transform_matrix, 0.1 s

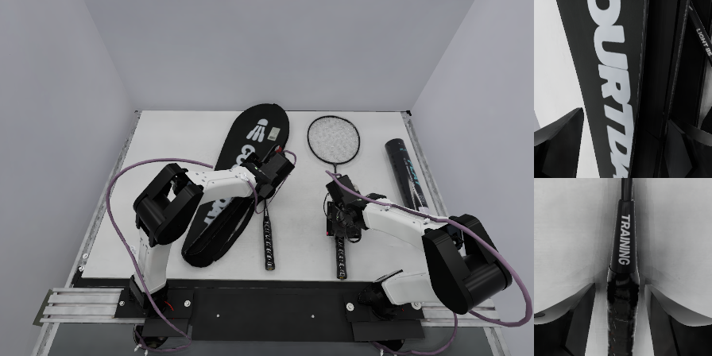R 208 -217 15, 35 -1 -94, -2 -100 1, 44. L 371 86 70, 73 28 -62, -33 -66 -68, 70. Camera -163 -7 854, 57 1 -82, 1 -100 -1
right matrix: 0.935 -0.022 0.353 0.208 -0.019 -1.000 -0.014 -0.217 0.353 0.007 -0.935 0.015; gripper: 0.044
left matrix: 0.599 -0.329 0.730 0.371 -0.700 -0.658 0.278 0.086 0.388 -0.677 -0.625 0.070; gripper: 0.070

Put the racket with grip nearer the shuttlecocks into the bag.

right matrix: 0.937 -0.028 0.348 0.205 -0.021 -0.999 -0.025 -0.220 0.349 0.016 -0.937 0.016
left matrix: 0.599 -0.330 0.729 0.371 -0.700 -0.658 0.277 0.086 0.389 -0.677 -0.625 0.070
